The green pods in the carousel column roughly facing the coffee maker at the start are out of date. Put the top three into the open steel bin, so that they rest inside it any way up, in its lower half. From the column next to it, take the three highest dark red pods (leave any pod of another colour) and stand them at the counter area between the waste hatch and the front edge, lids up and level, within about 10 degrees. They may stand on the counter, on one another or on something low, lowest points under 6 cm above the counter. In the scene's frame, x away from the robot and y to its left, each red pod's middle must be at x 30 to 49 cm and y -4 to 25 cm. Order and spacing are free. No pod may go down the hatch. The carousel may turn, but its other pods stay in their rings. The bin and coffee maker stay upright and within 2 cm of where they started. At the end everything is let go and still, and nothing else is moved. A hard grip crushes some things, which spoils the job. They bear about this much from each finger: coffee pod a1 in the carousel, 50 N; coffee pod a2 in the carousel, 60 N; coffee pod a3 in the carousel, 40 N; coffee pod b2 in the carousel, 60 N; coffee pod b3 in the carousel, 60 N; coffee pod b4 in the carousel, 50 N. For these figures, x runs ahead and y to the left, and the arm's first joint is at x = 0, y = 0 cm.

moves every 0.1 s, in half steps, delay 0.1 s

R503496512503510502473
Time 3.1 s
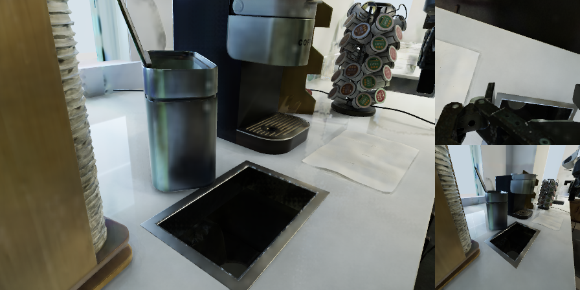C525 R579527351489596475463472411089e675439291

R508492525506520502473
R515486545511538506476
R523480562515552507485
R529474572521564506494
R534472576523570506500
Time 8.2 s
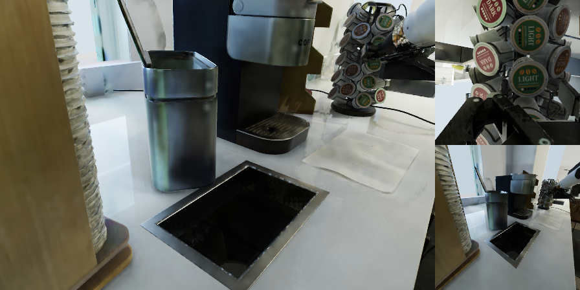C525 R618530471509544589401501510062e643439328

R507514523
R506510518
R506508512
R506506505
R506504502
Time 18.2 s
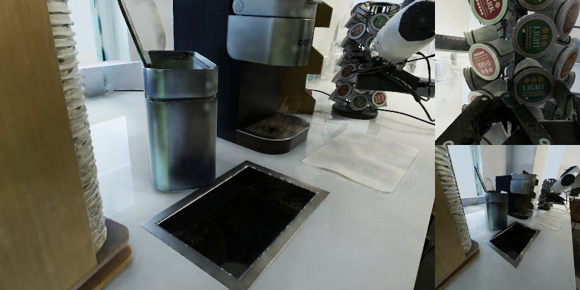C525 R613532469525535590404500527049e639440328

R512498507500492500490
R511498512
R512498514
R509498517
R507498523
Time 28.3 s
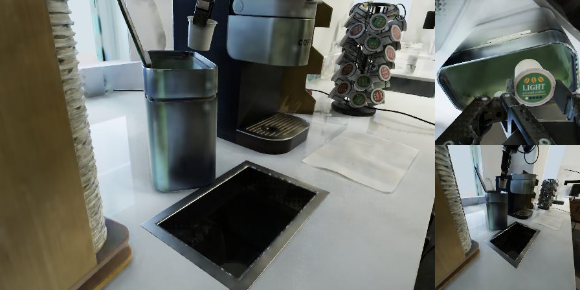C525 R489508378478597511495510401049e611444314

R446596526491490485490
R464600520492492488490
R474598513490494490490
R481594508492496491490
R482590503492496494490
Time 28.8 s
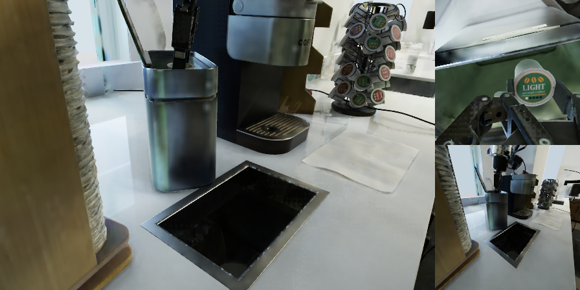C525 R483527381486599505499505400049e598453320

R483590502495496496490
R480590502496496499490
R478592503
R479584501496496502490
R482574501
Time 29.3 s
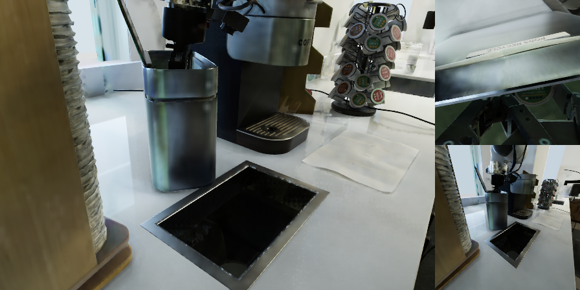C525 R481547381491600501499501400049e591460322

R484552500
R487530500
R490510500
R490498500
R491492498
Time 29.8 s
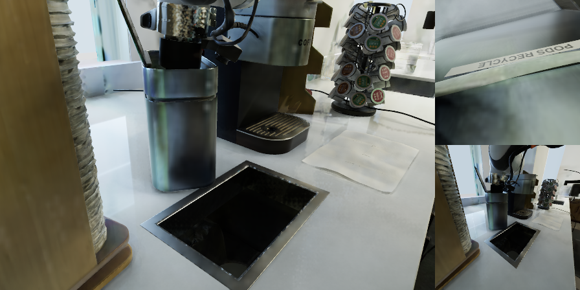C525 R480555381492600501499501400049e588464324

R491492498
R493492499
R493492499
R496492499
R498494499
R501494498
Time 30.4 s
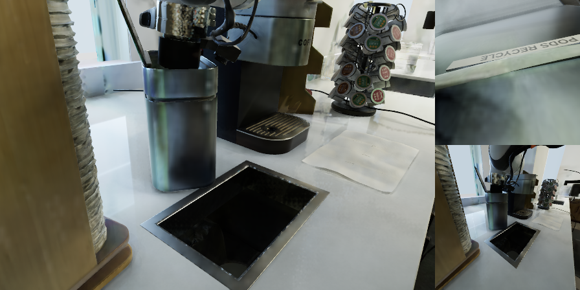C525 R479555381490599501500501400049e588464324

R502496497
R502496497
R504496495
R505498497
R504500498
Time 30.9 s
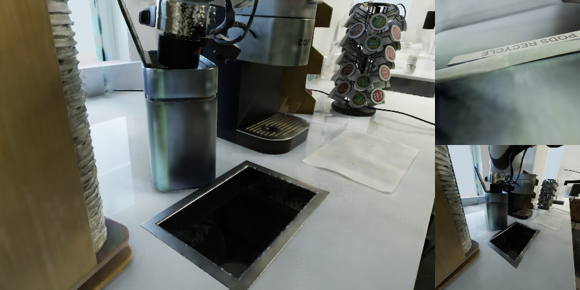C525 R479554381489599501501501400049e588463324

R507502498
R504502498
R504502498
hold
hold
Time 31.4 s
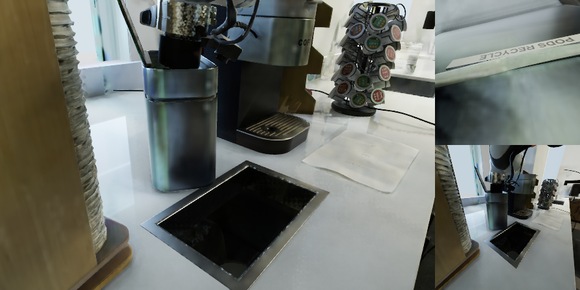C525 R479554381489599500501500400049e589463324

hold
hold
hold
R499500502500500500514
R499500502500500500513
R499500502500500500513
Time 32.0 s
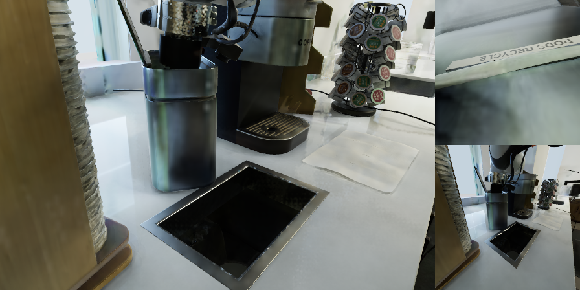C525 R480554381489599500501500400057e589463324

R499500502500500500505
hold
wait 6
R502472501
R504444501502500501500
R509402502503500502500
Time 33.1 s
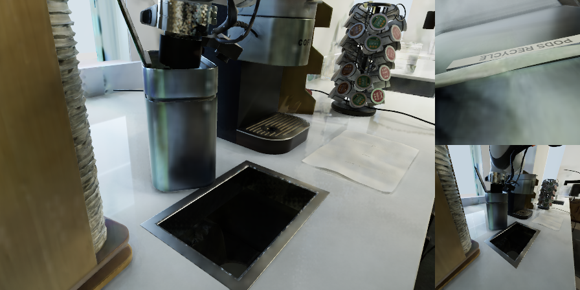C525 R479553381489599501501501400062e590461323

R516372500504500501500
R523352500506500502500
R527346501509500502500
R530338501512502504500
R532332498515504507500
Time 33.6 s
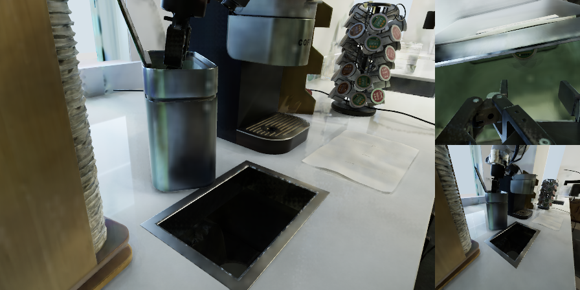C525 R480527381482598503501503400062e598454320

R565346486517512511500
R596362472516520515500
R643412456509536517500
R677452445505548519500
R698490441501560518500
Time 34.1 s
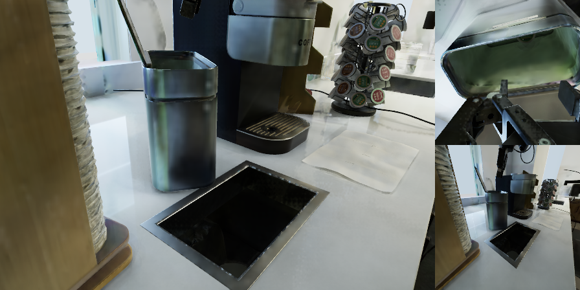C525 R492500378472595514488511401062e617442312

R709512437496566517500
R704526437495570516500
R693524441496572517500
R681516460501572518500
R671510478503574518500
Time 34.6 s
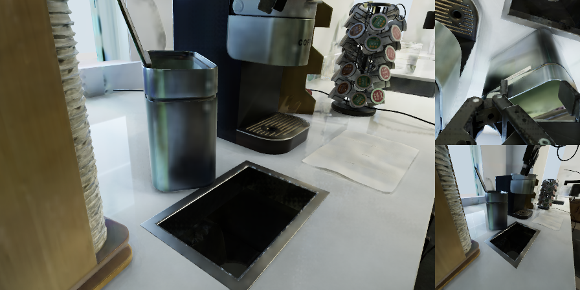C525 R525501370471593523448505415062e649435300

R664506503508574519500
R656504522511576519500
R649504547516576518500
R642504565518576517500
R635504585522576515500
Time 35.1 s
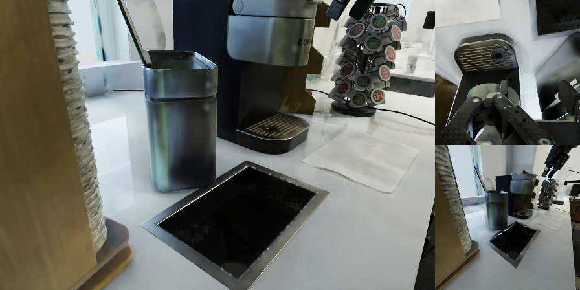C525 R553502374476589539416501446062e668438286

R631502599523576513500
R625502615525576510500
R623502629528576507500
R618502643529572505500
R614502652530568504500
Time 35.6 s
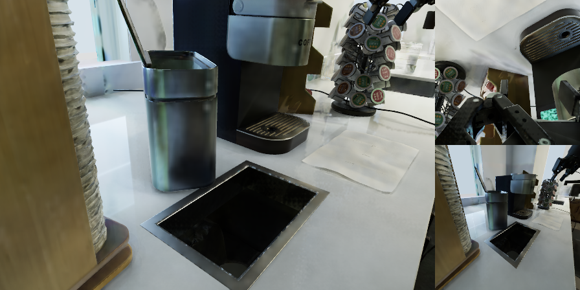C525 R578503394495581558401501489062e666440275

R604506662530558501500
R596508669531552499500
R584508680531540497500
R574506687531530497500
R565508695531518497500
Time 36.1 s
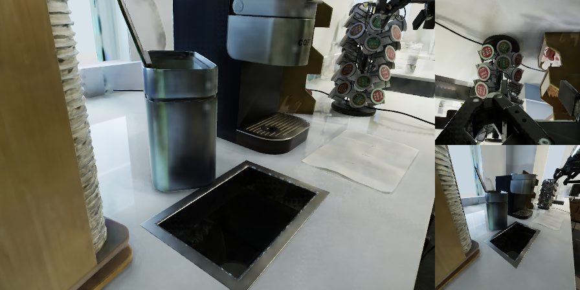C525 R600505421515568572402502520062e652437280

R558510700531512497500
R548518690528508497500
R537526681525506497500
R524532665521504499500
R516536653520502501500
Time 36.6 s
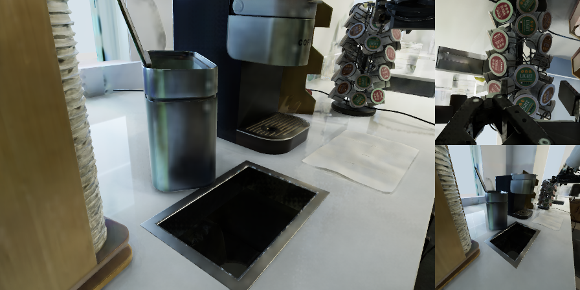C525 R612509450522554581403503525062e643434300

R508534631517500501500
R506532615514500501500
R500522590510500503500
R498512570509500505500
R498502550507500503500
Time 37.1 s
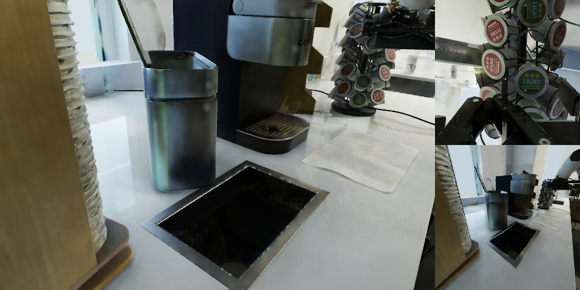C525 R614516465523549584403502525062e641436316

R498496537506500502500
R500494528506500502500
R500492526
R501494524
R501496524
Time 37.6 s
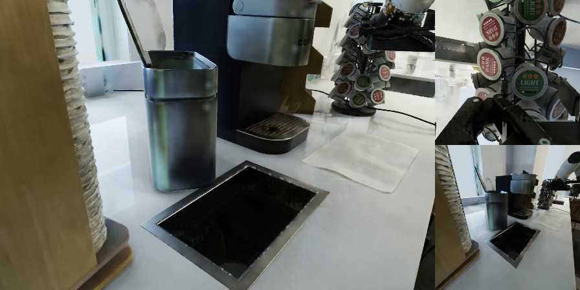C525 R614515467523548585403501525062e640437319

R501498521
R500500516
R500502510
hold
hold
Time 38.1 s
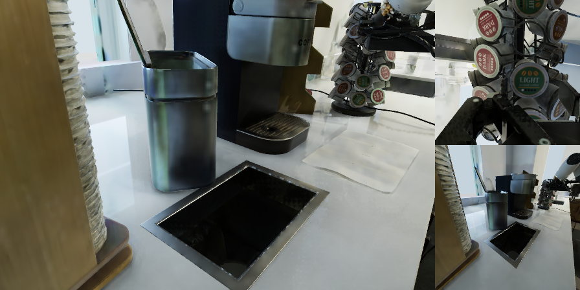C525 R614515470523547585403500526062e640437321

R500498497
R501498496
R501498496
R501498496
R501498496
R501498496
R501498496
R501498496
R501498496
R501498496
R501498496
R501498496
R501498496
R501500496
R501502496
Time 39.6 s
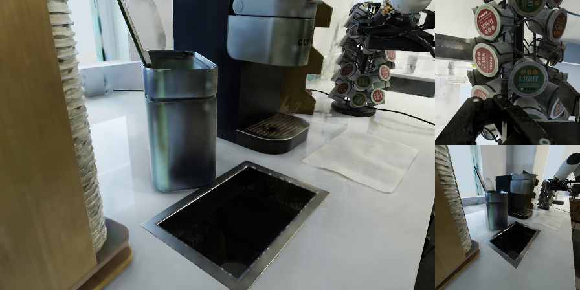C525 R614515471522547586403500525062e640437321

R501502496
hold
hold
hold
hold
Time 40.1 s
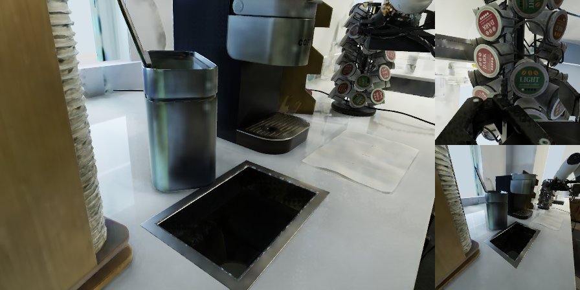C525 R614515470522547585403500525062e640437321

hold
R503506512
R508510525
R509514533
R507518539
R500518541
R496516540
R493512535
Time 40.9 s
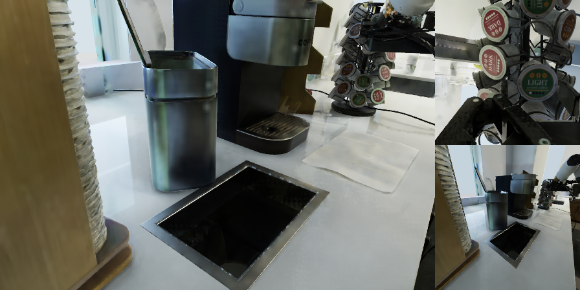C525 R617516472523547585403501526062e641438322

R492510529
R492508527
R493506525
R493506522
R495506516
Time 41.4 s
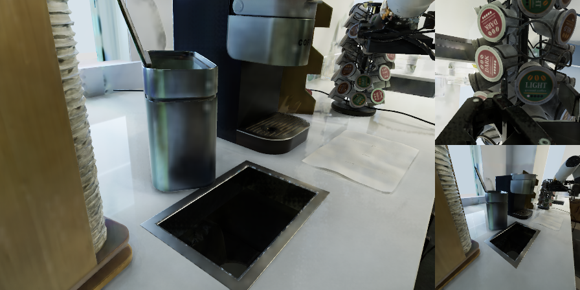C525 R616517475523547585403501525062e640438325

R498504509
hold
hold
R502496497
R504496495
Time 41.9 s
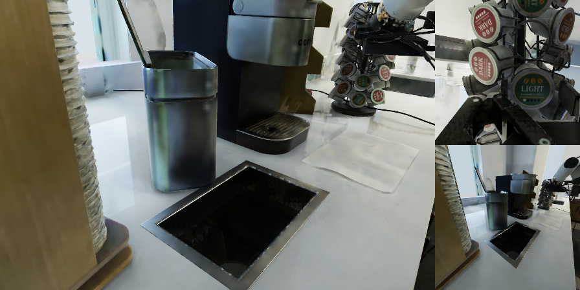C525 R616518476522547585403500525062e640439327

R504496495
R502498494
R501498496
R501496496
R501498496
R501498496
R501498496
R501498496
R501500496
R501500496
R501502496
R501502496
R501502496
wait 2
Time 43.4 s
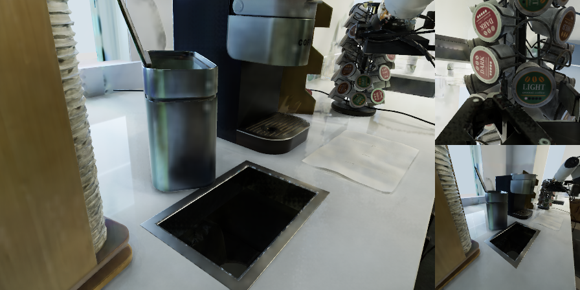C525 R616518476522547585403500525062e640439326

hold
hold
hold
R500500500501500498478
R500500500501500498478
R500500500503500500481
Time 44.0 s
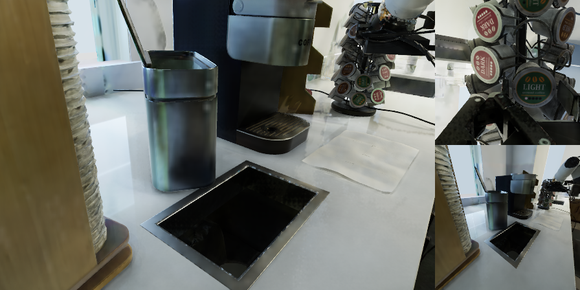C525 R616518476522547585403500525050e640439326

R500500500502500501490
R502500501502500501491
R502500501500500500491
R500500500500500500491
hold
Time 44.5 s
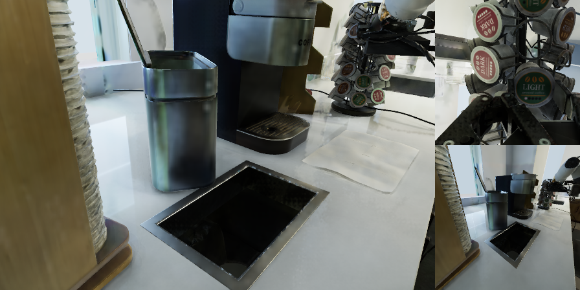C525 R616518476522546586403500525049e640439326

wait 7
R498500499506500499490
R500498497511500499490
R499498494517500495490
R499498492519502495490
R497496488519504495490
R494494482519504495490
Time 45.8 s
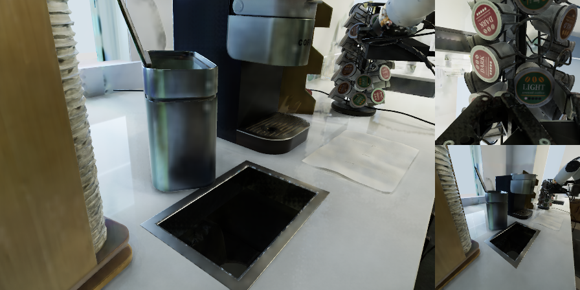C525 R616518475522539590403500524049e640439325

R491492473514502496490
R489490466510502497490
R490486461507502498490
R491484457
R491480454
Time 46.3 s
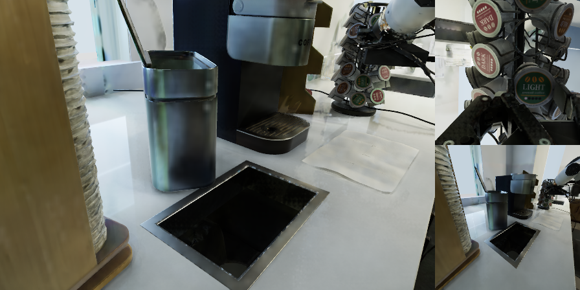C525 R614516471523533591403499524049e639437321

R492476453
R494478459
R497480465
R499488476
R500492484
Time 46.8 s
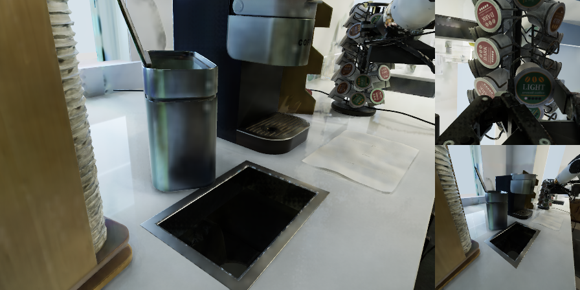C525 R613513465522532592403499523049e640436316

R502496491
R501498496
hold
hold
hold
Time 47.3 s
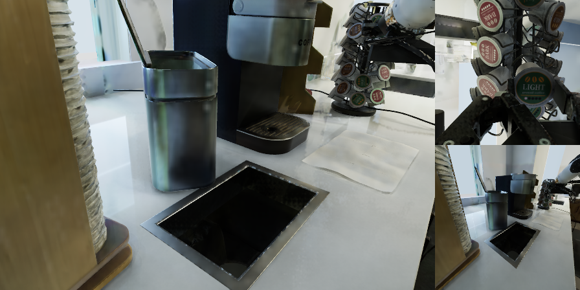C525 R613513464523532592403499525048e640436314

hold
hold
hold
hold
hold
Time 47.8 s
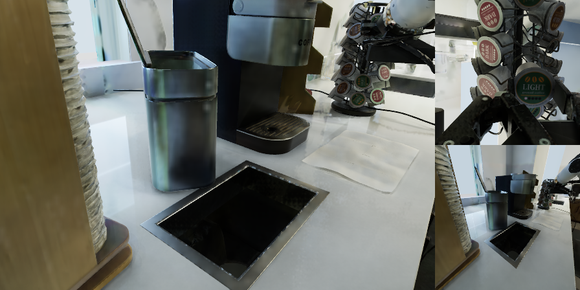C525 R613513463524532592403500525048e640436314

hold
hold
hold
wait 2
R490492474494498501490
R484482449489498504490
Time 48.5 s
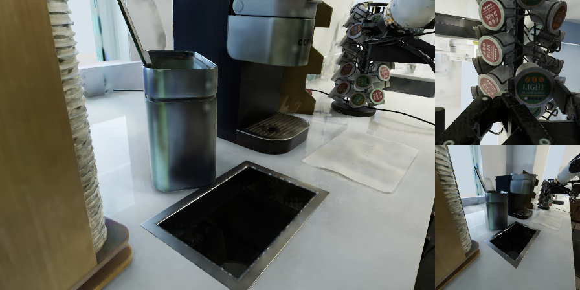C525 R613512463524532592403500526048e640435312

R467472404478498505490
R452462367470496509490
R436462339461494510490
R429464323458492510490
R422470315457488509490
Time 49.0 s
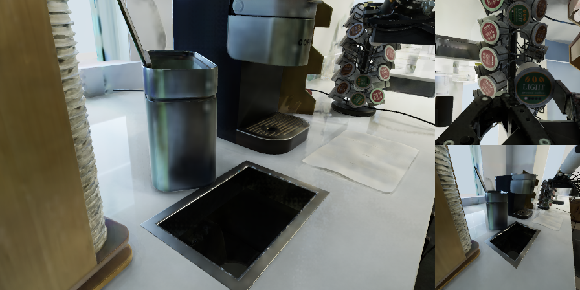C525 R603508443522552583403500526048e645434297

R424476316457484509490
R420480321459476506490
R416482330461466504490
R408484340463454501490
R403486349467446499490
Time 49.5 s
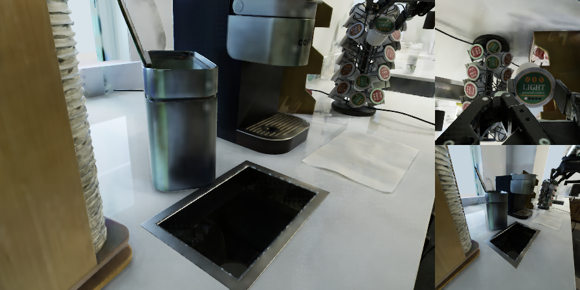C525 R585504410506574567400500509048e657437279

R402486360471438498490
R402488370475434496490
R401488387478432493490
R397488402481430492490
R392488424483432489490
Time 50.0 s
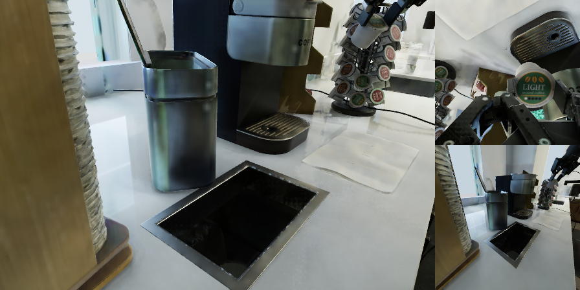C525 R565503383482585550406500467048e670440280

R385486442487434487490
R383484468491440485490
R378486487494444485490
R374488507497448485490
R369490520498450483490
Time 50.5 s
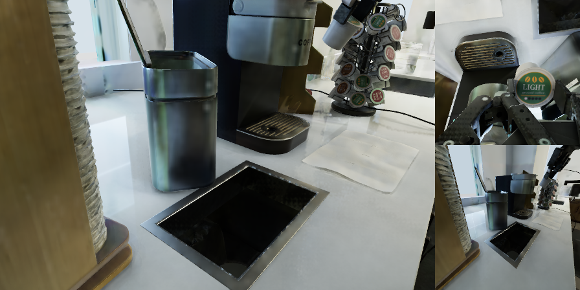C525 R547502371470589534427501432048e669438290

R363492537501450483490
R357492547502452484490
R350494559507452485490
R345494569508452486490
R342496573510452485490
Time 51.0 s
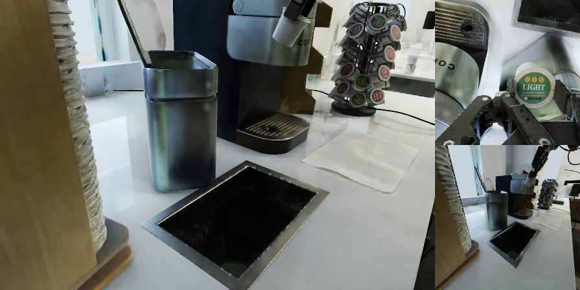C525 R525502374467591524454506412048e651435302

R339496576510452485490
R342498576510454485490
R346500574510458485490
R352504574508464483490
R359508571507468482490
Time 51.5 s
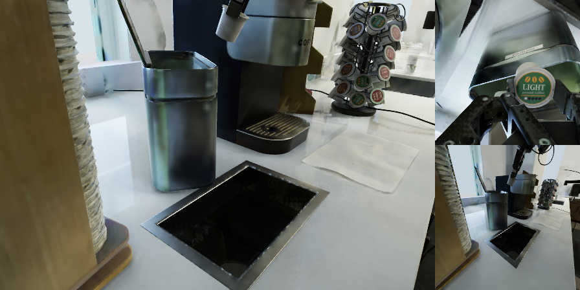C525 R502502383467593517482512402048e626438310

R367522570503474480490
R373538573501478480490
R394568569496484479490
R410592561495490481490
R432610550491494483490
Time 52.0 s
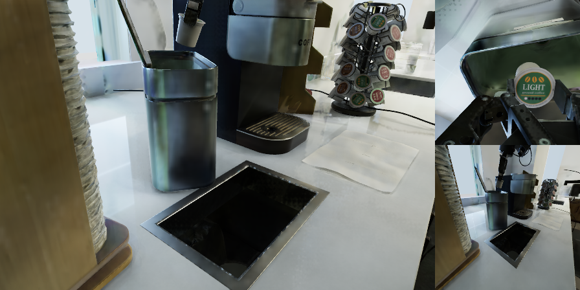C525 R485509390476596511499511401048e604449318

R448618540490498484490
R461618533489500488490
R469614529490502490490
R473612524492502491490
R475610521492502491490
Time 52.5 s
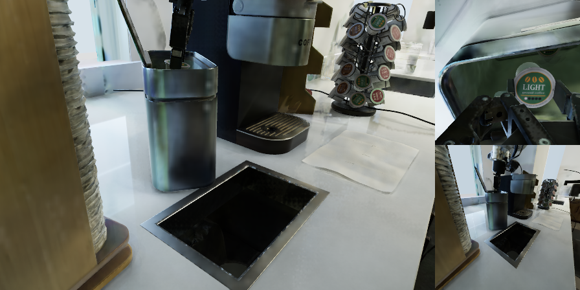C525 R480530393485599505501505400048e591461324

R476610517492502494490
R478610518494502495490
R479600519495502496490
R478590521497504498490
R477566523
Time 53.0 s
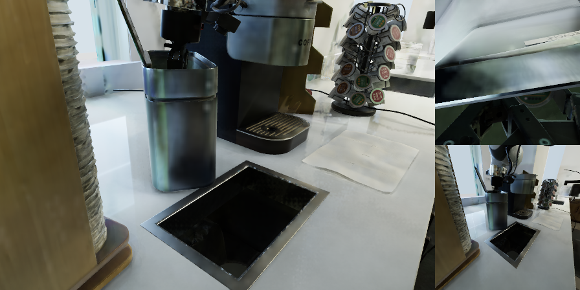C525 R479546392490600501502501400048e586468327

R477550523
R478530524
R481520523
R483514522499504504490
R483514522499504504490
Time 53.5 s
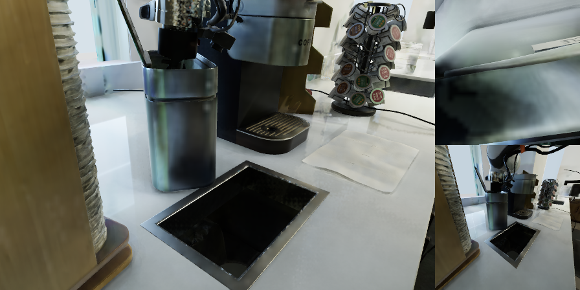C525 R478552392492600500502500400048e584472328

R484514520
R487516520
R489516517
R492512514
R494506508
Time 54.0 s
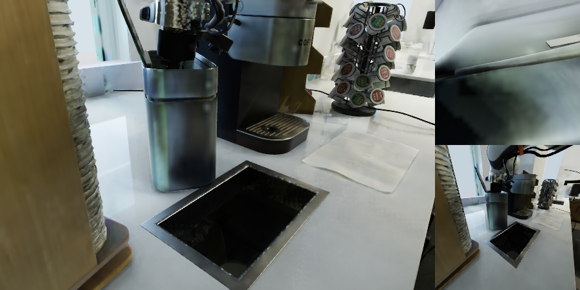C525 R476554395490600499502499400048e583474330

R496500502
R497496498
R500494497
R502496497
R504498498
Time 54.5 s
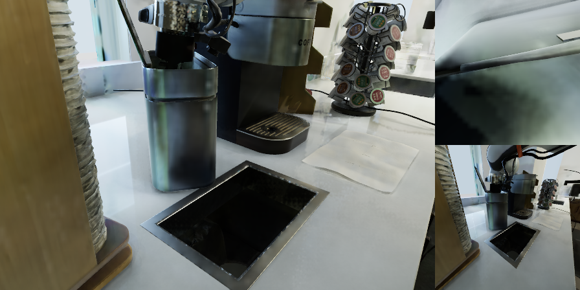C525 R475554395489599499501499400048e583475331

R506500499
R506500499
R506500499
R506500499
R506500499
R506500499
R506500499
R506500499
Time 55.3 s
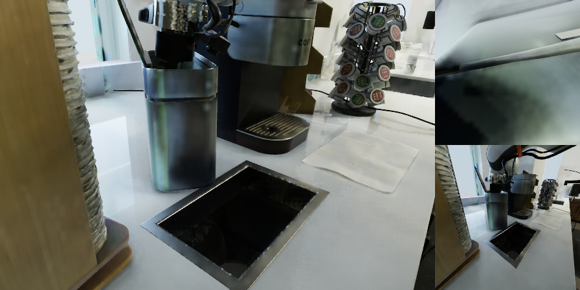C525 R475554395490599500501500400048e583475331

R504500498
R504498498
R503498500
R503496500
R503496500
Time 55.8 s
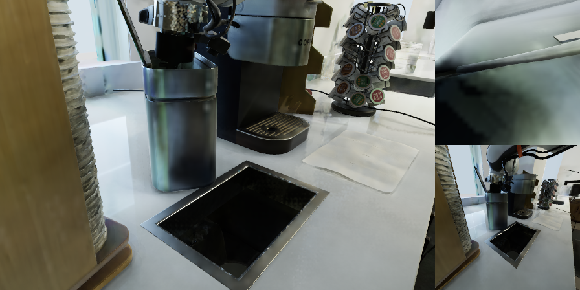C525 R476554395490599500501500400048e583475331

hold
hold
hold
hold
hold
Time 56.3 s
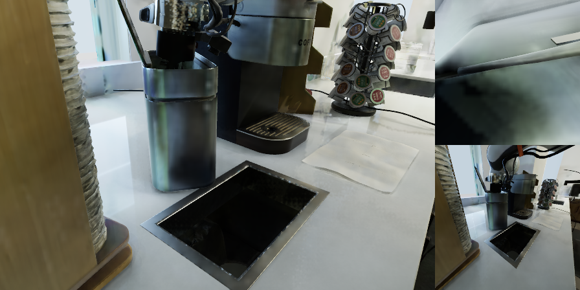C525 R476553395490599500501500400048e583474330

R499502502500500500514
R499500502500500500514
R499500502500500500514
R499500502500500500506
hold
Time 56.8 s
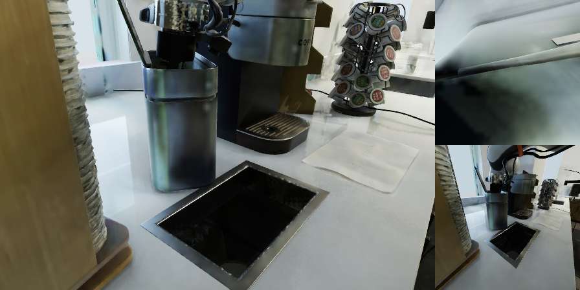C525 R476554395490600500501500400062e583474330

hold
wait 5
R500472500502500501500
R504444501505500504500
R507402501505500507500
R513372500507500508500
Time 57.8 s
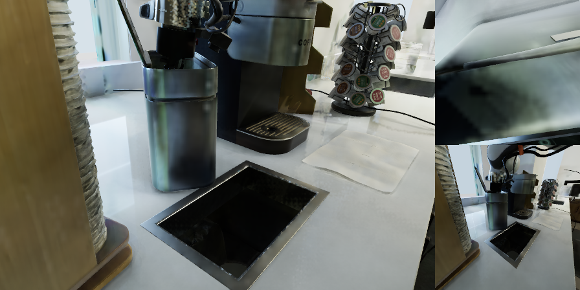C525 R476550395489599501501501400062e584473330

R519352495508500509500
R527348491507500508500
R535340482510502510500
R540336478514502511500
R575354460513510516500
